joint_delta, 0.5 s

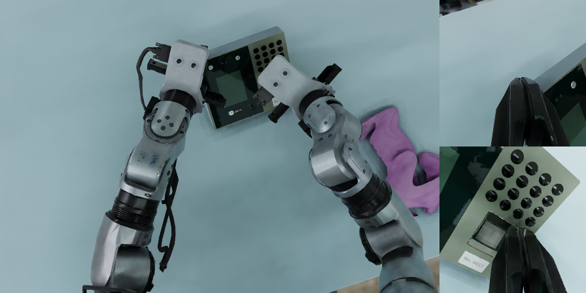R joints -46 -25 13 -8 -17 68 35, 394 -156 78, 74 10 -66, 46 -79 39, 0. L joints -70 17 -32 28 -42 36 3, 449 -34 118, 75 -51 -41, -57 -82 -1, 0. Camera 168 18 847, 18 -5 -98, -27 -96 0

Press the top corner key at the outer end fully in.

R494499497510497478492500 L508500496501497513502500
